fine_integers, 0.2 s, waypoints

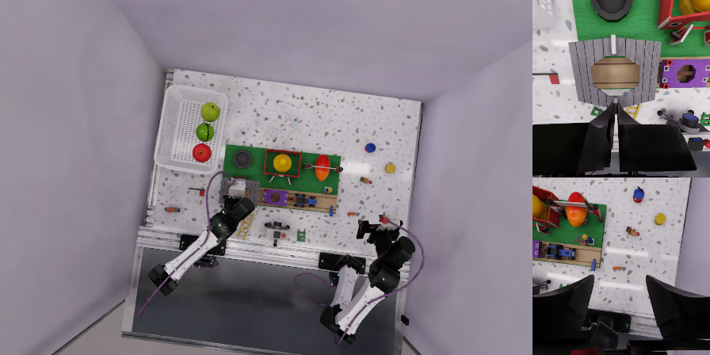R 207 -337 237, 74 11 -66, 14 -99 -1, 84. L 205 171 124, 49 1 -87, 2 -100 -1, 5. Camera 274 52 1429, 4 1 -100, 13 -99 -1
20745,-33708,23695,-27935,-1971,-12665,8370,20517,17099,12379,-30315,-266,-7860,484

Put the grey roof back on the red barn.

20727,-33678,23683,-27911,-1988,-12655,8356,17059,16557,15884,-30227,-359,-7798,0
